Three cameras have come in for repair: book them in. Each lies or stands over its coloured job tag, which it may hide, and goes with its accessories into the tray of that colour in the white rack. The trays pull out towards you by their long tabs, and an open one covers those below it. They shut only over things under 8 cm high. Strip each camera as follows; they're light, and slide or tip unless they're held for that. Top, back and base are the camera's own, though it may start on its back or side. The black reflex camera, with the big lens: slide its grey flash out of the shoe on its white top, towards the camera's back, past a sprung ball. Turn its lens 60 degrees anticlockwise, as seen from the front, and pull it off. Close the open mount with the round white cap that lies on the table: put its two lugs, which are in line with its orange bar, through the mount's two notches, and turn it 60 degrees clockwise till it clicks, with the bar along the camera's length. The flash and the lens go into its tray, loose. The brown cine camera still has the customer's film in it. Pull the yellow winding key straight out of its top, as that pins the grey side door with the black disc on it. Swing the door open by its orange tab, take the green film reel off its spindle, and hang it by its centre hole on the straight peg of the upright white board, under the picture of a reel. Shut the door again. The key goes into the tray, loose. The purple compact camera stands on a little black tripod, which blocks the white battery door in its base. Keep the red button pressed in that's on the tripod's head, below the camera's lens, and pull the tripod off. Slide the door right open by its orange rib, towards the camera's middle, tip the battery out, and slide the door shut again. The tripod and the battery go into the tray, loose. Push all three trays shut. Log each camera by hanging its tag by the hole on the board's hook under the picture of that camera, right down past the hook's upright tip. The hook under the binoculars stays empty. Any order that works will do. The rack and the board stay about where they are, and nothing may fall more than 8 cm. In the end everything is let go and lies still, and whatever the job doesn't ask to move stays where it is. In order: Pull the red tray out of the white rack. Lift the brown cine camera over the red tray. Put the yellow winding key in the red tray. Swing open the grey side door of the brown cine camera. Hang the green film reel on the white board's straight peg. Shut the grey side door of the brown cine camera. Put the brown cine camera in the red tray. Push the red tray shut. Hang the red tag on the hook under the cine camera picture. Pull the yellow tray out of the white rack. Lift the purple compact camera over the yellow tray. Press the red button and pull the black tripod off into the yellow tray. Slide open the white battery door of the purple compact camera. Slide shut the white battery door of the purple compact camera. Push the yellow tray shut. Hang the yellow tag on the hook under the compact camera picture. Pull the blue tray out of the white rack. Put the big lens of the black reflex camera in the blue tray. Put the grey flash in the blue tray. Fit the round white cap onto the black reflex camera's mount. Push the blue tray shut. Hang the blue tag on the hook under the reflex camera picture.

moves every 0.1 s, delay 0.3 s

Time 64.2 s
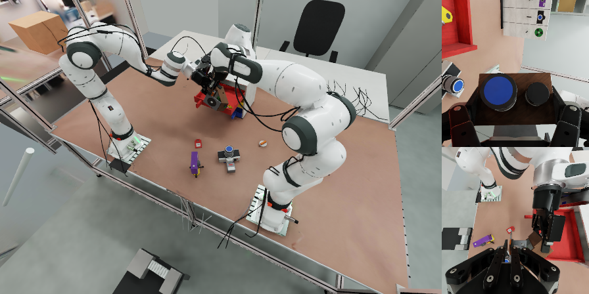C553 R482659454460591509540508591011e568599343 L496674473578538451537408489073e349599454

R504501480514474495500
R505502480514474496500
R506503480513473496500
R507503480513473496500
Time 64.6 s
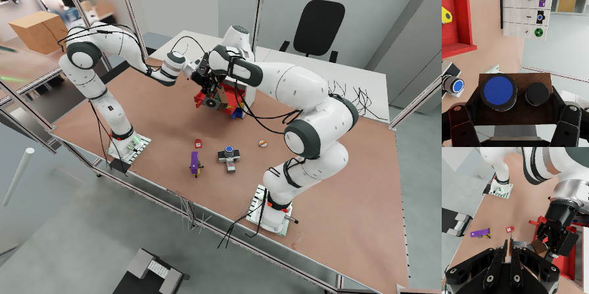C553 R480658450461591509515496599011e569599340 L496674473578538451537408489073e349599454

R508504480513473496500
R509504481513474496500
R510505480513474496500
R512506480513474496500
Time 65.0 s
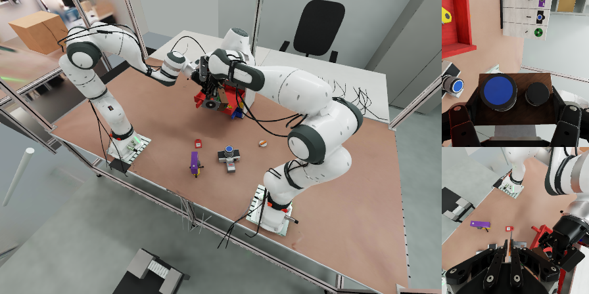C553 R480659445461592510489485598011e571599336 L497674473578538451537408488073e349599454

R513506481513473496500
R514506482513473496500
R516507483513473496500
R514505487510481497500
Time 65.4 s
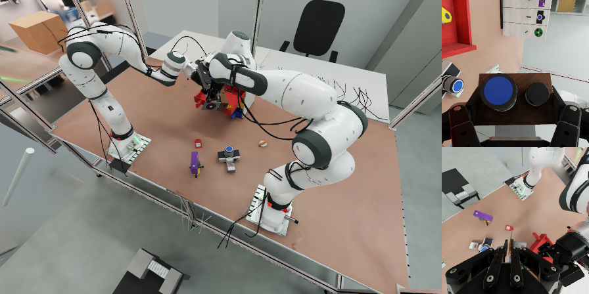C553 R481660440461592510464475590011e573599333 L497674473578538451537408489073e349599454

R514505488510483497500
R514505490509483497500
R514505490509483497500
R514505491509483497500
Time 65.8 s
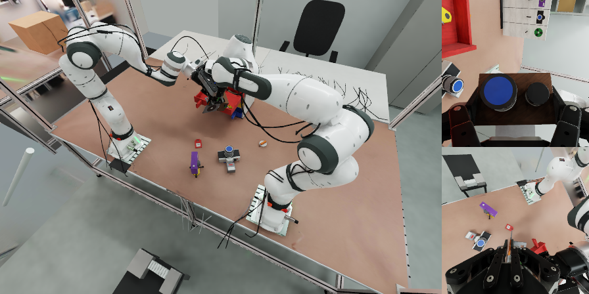C553 R483661436461592509443468576011e576600329 L497674473578538451537408489073e349599454

R515506492509483497500
R515506492510483497500
R514505493509486497500
R512504495507491497500
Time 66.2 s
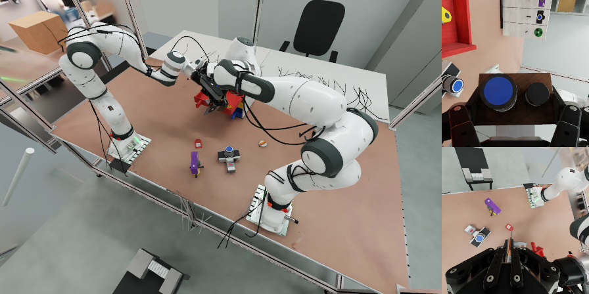C553 R485662434461592509433465565011e578600327 L497674473578538451537408489073e349599454

R511503496505494498500
R509503498504496498500
R509503499503497498500
R508503499503497498500
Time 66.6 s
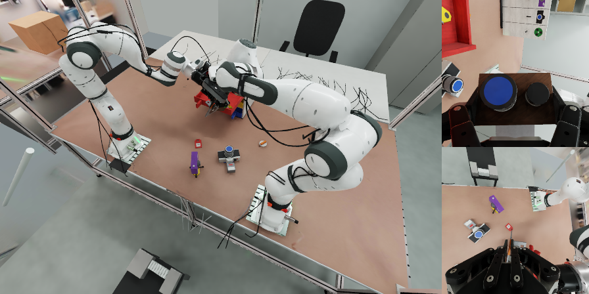C553 R486663432460591509426462555011e579601325 L497674473578538451537408489073e349599454

R508502499503497498500
R508502499503498498500
R507502500502499498500
R504501500
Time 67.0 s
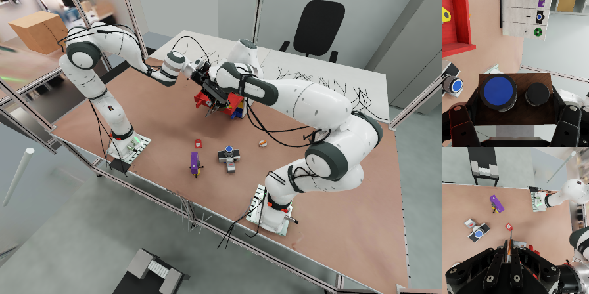C553 R487663432460591510425462554011e580601325 L497674473578538451537408489073e349599454

R502500500
hold
hold
hold
